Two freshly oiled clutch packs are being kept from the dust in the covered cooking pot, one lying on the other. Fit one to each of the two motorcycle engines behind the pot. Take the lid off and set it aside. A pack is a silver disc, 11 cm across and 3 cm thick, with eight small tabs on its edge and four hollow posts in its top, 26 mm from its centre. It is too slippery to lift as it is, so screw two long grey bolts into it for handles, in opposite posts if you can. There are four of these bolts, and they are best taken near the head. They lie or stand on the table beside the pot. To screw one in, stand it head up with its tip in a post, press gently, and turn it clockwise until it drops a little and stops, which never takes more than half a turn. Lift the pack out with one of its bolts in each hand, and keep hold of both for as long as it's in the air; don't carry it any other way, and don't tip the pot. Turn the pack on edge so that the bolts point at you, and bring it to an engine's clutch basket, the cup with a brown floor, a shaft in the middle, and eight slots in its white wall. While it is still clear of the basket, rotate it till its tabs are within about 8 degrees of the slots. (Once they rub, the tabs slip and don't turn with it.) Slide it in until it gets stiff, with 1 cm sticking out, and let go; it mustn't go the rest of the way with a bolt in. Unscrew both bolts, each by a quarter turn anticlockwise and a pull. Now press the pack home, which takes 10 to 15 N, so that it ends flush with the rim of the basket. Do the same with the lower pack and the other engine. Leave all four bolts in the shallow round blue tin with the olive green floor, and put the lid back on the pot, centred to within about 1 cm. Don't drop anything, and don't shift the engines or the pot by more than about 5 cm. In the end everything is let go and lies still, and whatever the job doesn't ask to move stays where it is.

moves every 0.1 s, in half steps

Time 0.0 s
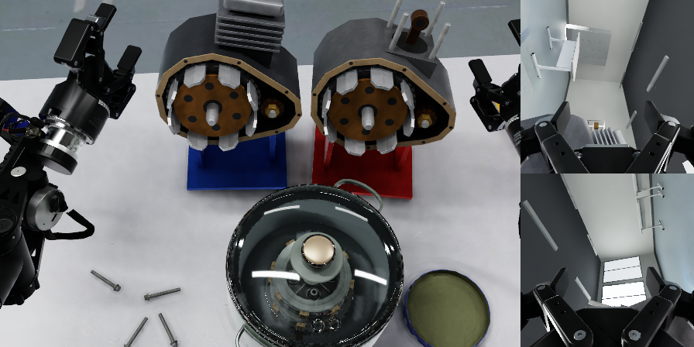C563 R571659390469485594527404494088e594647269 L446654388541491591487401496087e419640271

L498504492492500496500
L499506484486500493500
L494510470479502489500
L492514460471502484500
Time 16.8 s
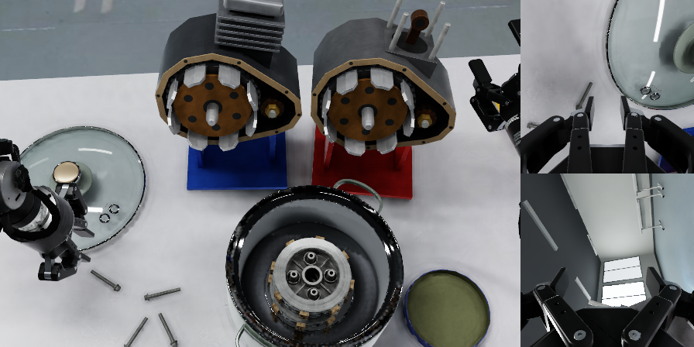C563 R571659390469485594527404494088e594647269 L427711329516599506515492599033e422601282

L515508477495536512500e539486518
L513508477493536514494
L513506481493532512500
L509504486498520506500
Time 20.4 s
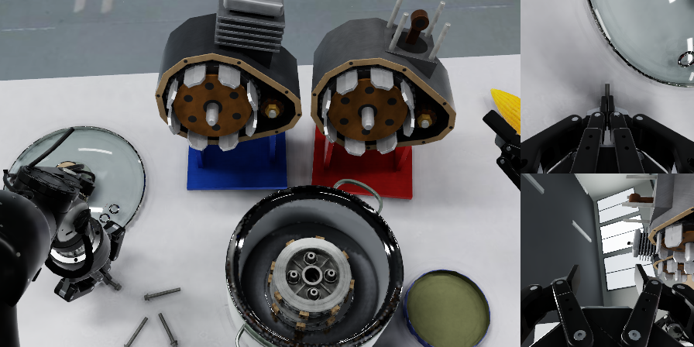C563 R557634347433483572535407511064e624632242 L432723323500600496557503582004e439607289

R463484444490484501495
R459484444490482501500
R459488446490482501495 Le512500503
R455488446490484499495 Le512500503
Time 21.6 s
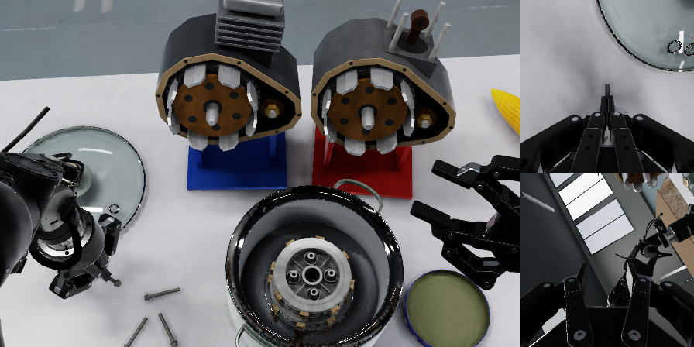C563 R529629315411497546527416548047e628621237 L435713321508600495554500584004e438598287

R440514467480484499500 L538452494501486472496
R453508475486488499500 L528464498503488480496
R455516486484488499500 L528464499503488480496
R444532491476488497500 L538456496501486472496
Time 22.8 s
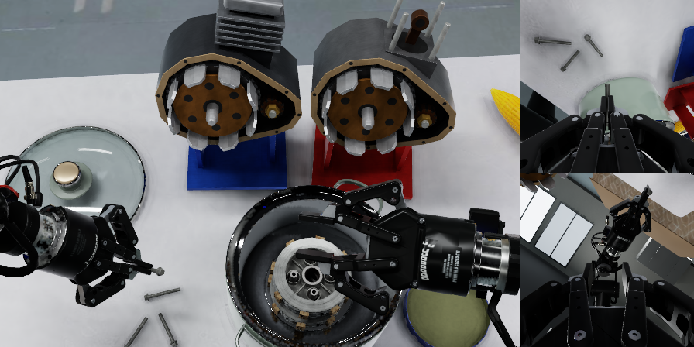C563 R501648310405520524509443582037e616632257 L453693316553585502528481594004e424585278

R448538501476490495493 L536454496501486472496
R456526502484492497500 L528462498501488478496
R454526500482492497500 L528462498501486478496
R452534499478490495500e458498544 L536454498501484474496
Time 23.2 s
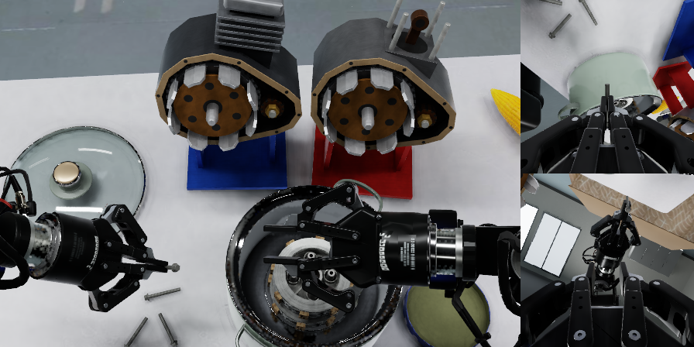C563 R491657310405527514501458591031e608635266 L461685313567574507515477596004e419583273

R460524500484492497500e464490538 L528464498501488478496
R468514502490494497494 L524468499501490482496e471502478
R472518502490494497494 L522468499501490482496e471504476
R474518501490496497500 L520472499501490482496
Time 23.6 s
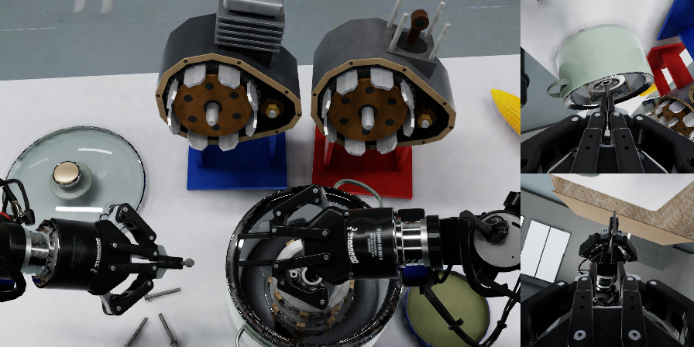C563 R485661310405530507496467594026e602634271 L466679312576564512506475597004e414583269

R478514501490496497500 L516478501501490486496
R484510499492496498500e483482519 L512482501499492490496
R486508501e487478517 L510484501501494490496
R488504503498498498500 L510486503500496492496e485506487
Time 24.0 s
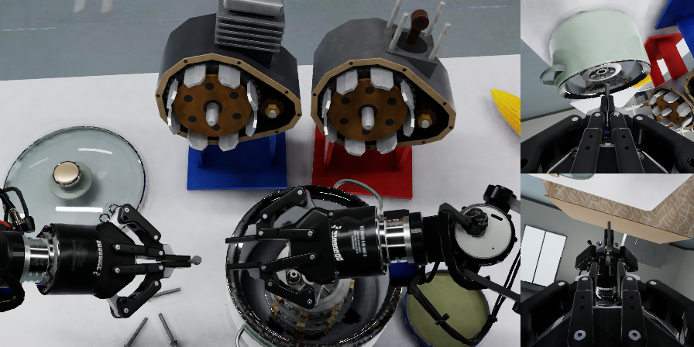C563 R482664310405532503494472596026e598632274 L469676312579559515501475597004e412583268

R488506501494498500500 L508488502500494492496e483508487
R488508501494498500500 L508486502500494492496
R488510499496498498500e485486513 L506488498500494492496
R492506500e491484512 L504492502500496494496
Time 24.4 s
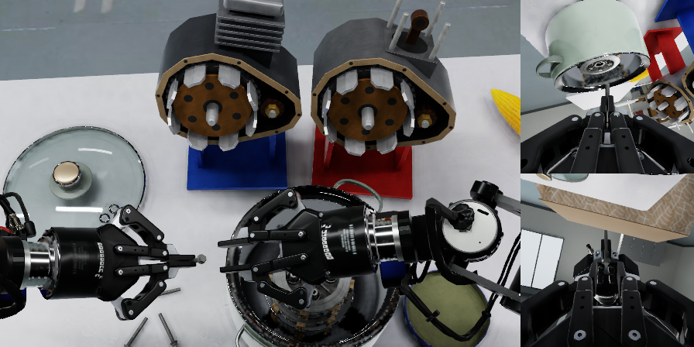C563 R479666309405533501492475597026e596632276 L470674311582555517497475597004e410584266

R496496504 L500496504
L500498506
L500498506
L498498506
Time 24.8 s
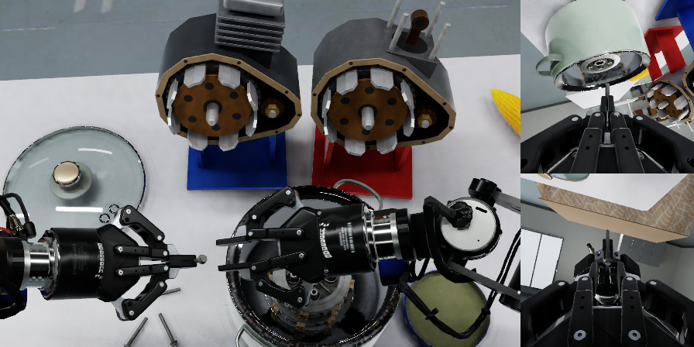C563 R479665310405533501492475596026e595631277 L471673311582555517497475597004e409584266

L498500506
hold
hold
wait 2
R490506501
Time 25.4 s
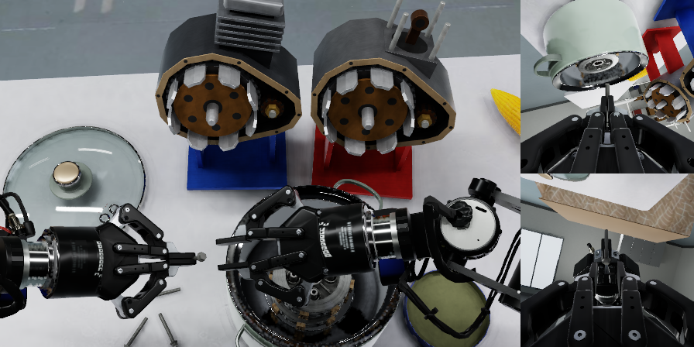C563 R479666310405533501493475596026e595631277 L470674311582555517496475597004e410584266

R482508503
R484506499
R486504499
R486506501e487488509
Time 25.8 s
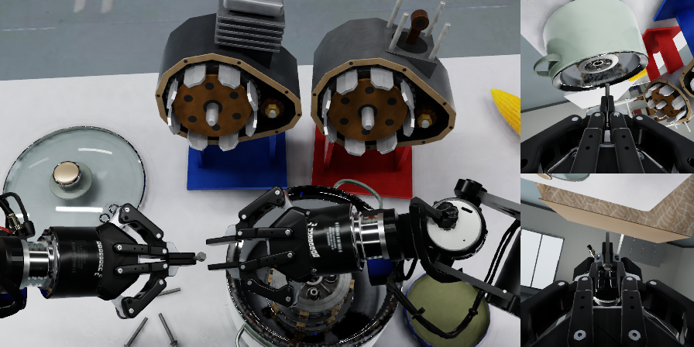C563 R476667310405533501493475597026e592631278 L470674312582555517496475597004e410584266

R484506499e487486511
R484500501
R490498499
R492502500
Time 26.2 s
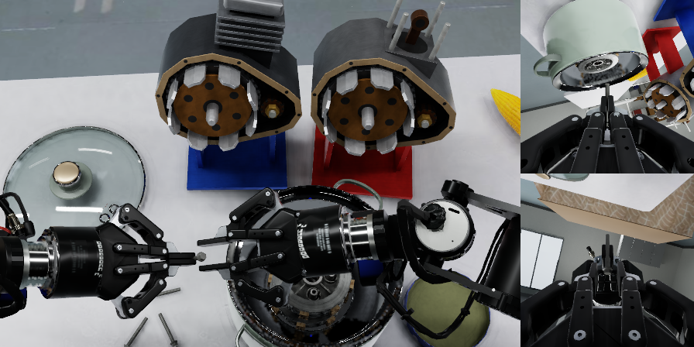C563 R473668310406533501493475597026e590630279 L470674312582555517496475597004e410584266

R490504499
R492502498500500500474
R496500498500500500474
R500500498500500500487
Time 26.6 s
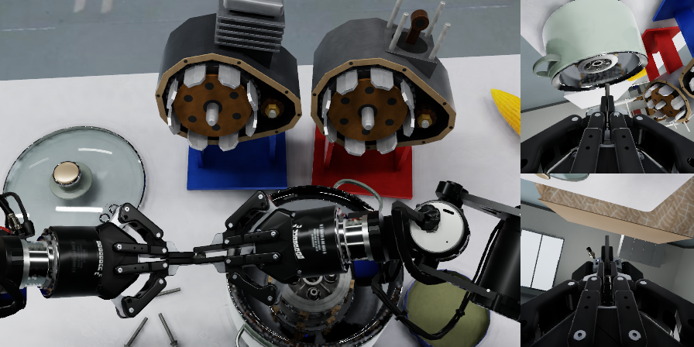C563 R472668310406533501493475597010e589630280 L470674312582555518496475597004e410584266

R500500498500500500491
R500500498500500500491e500490504
R500500498500500500491e500490504
hold
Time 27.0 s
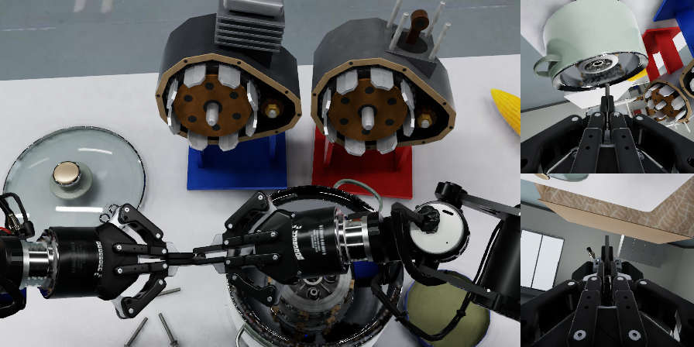C563 R472668310406533502493475597010e589629280 L470674312582555517496475597004e410584266

hold
hold
hold
hold
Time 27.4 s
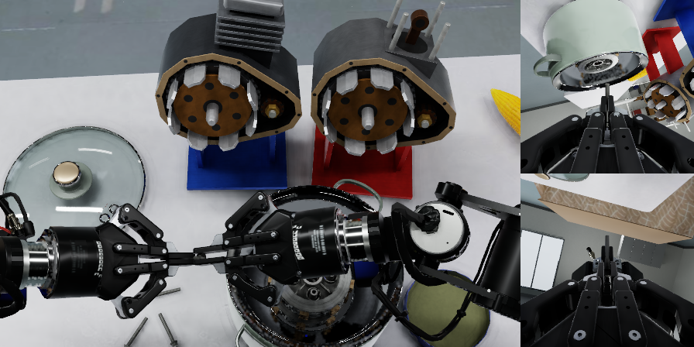C563 R472668310406533502493475597010e589629280 L470674312582555517496475597004e410584266

hold
L500500500500500502518
L500500500500500502518
L502498498500500500514
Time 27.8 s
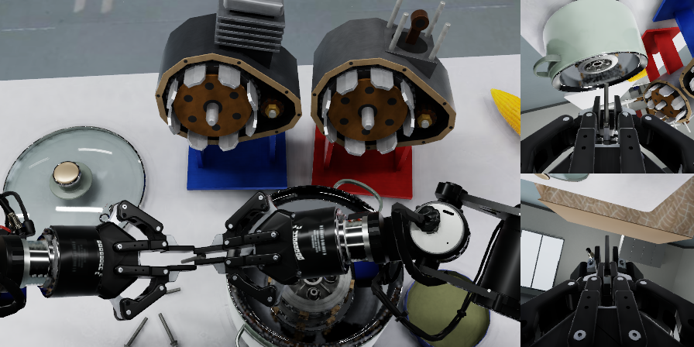C563 R472668310406533502493475597010e589629280 L470673312582555517496475597019e410584266

hold
hold
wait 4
L486492497
L472482495
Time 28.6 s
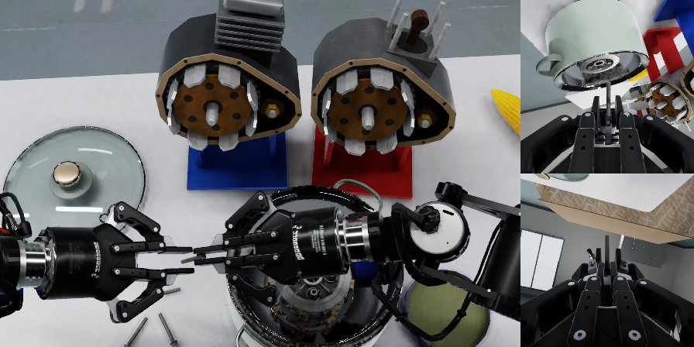C563 R472668310406533502493475597010e590629280 L469673310582555517497475597022e409583265

R514498497504502494491 L464484492502504504500
R530496492509502488491 L460490494504506508500
R553492487513504481491 L472512497505514516500
R567490484517508475491 L486530497507520522500
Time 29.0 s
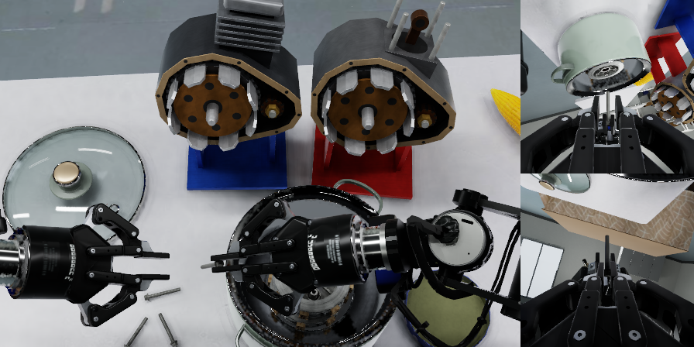C563 R479668307410542506492470595010e596624278 L463673309578562512507473596022e408582262

R551490489515506483491 L498524498505516516500
R551490489515506483491 L500526498503516516500
R563492483515508475491 L496536498505520522500
R549488487513504483491 L498526498505516516500
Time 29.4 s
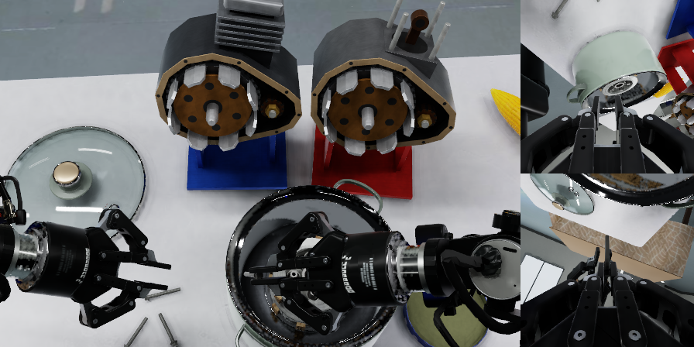C563 R490667304417554515491461592010e604615274 L462679308570572505522472593022e413581267

R552492493515506483491 L498528496505516516500
R567502492517508475491 L496538496505520522500
R548498493513504481491 L500526498503516516500
R550502499511506481491 L498526498503516514500
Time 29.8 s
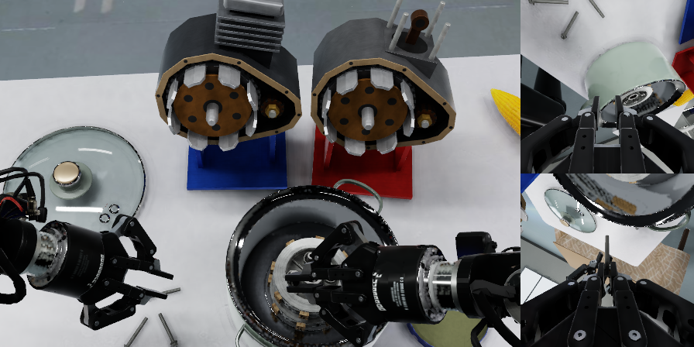C563 R501667302426564523488454588010e610609270 L461684308560580499537473589022e417581270

R564510499513508475491 L494536496505520520500
R550506501511506483491 L498528496503516516500
R548510507511506483491 L500526496503516516500
R564520509513508477491e509466482 L496534496505520520500
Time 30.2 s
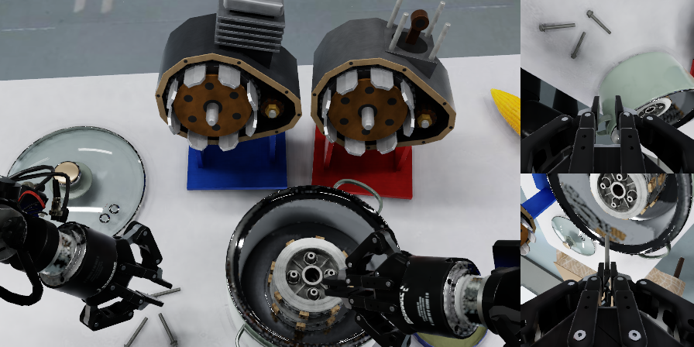C563 R513671303438572532485450585010e613604266 L460690307548587495551476582022e422581274

R552514507511506481491e505464486 L500528494503516516500
R549512513513506481491 L502528494503514514500
R559522513513506477491 L500532492503518518500
R552520509509506480491 L500526492501516514500
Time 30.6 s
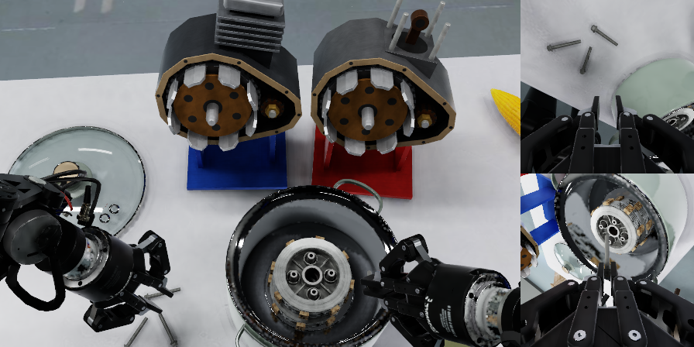C563 R525675305452578541480445581010e614599263 L460696306537593493563481575022e427582278

R552522509509506480491 L500526492503516514500
R560528509511506477491e492474500 L498530496505516516500
R548524505509504480491e488470501 L502524492501514512500
R542520508511498479491 L500522492501514512500
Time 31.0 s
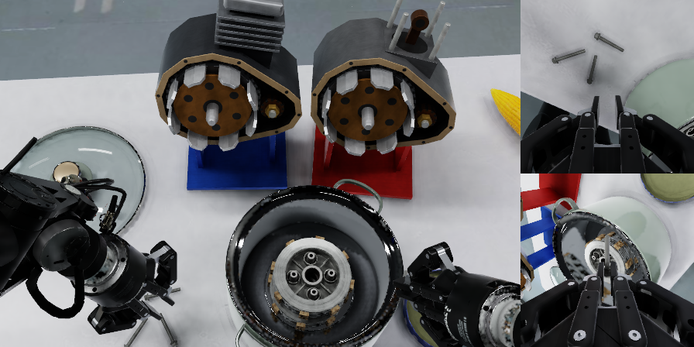C563 R537681306465581547475443578010e613596263 L459701306526596492572486568022e433583281

R550534505509496474491 L498526494503514516500
R538528500505498482491 L502522494501512512500
R534530498505494480491 L502520492501512510500e515512511
R544542498505490474491e460474528 L498524496503514512500e517514511
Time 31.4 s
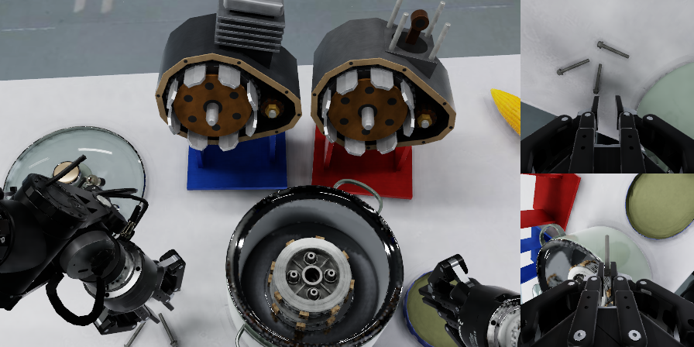C563 R547689306478584549463446576010e610593266 L459705306516599493579491561022e437585283

R530530500503490480491 L502520492499510510500
R526534501503488480491 L502516492499508510500
R536550496503486476491 L500518498501510510500
R528540496501488480491 L500514496502508508500
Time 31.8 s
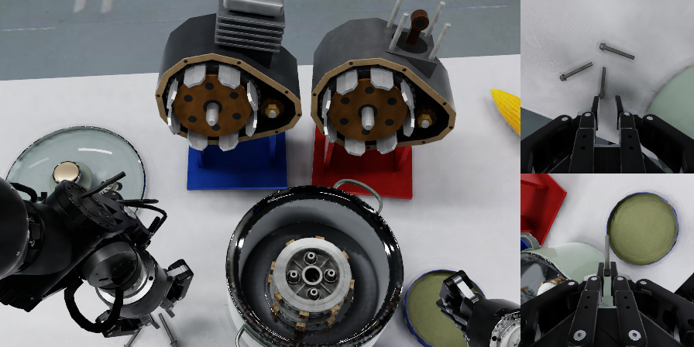C563 R554698305487586549450451571010e602592271 L459708305508599493583497556022e441587285

R528540496501488480491 L500514496502508508500
R538550496501486474491e432502542 L500518496502510508500
R528542496499486478491 L500516494500508506500
R518536497501486482491 L502510498500506506500
